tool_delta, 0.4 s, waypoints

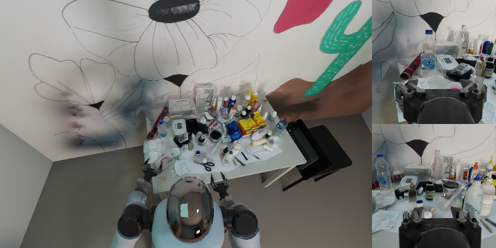R 211 1259 407, -17 30 94, 98 0 18, 62. L -186 1267 501, 25 28 93, 97 -5 -24, 92. Camera 1410, 1 85 53, 100 -1 0

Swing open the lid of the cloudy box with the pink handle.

R505419551533475482438 L430476479455490519499
